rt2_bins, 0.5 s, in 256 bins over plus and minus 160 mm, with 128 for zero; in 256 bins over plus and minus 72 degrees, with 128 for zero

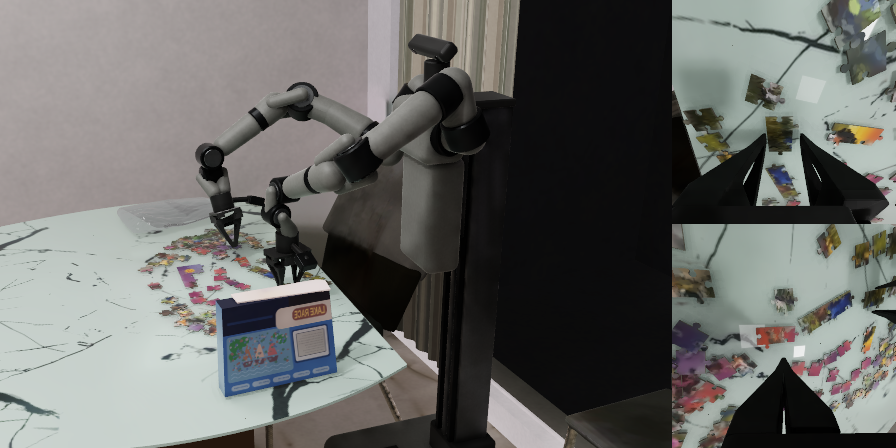R 418 -274 57, -16 29 -94, -2 95 30, 0. L 336 -64 14, 1 0 -100, 98 20 1, 42. Camera 857 1623 814, -34 -88 -34, -93 36 0

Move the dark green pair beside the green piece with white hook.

0 128 128 128 128 128 128 255 128 126 128 128 128 128 136
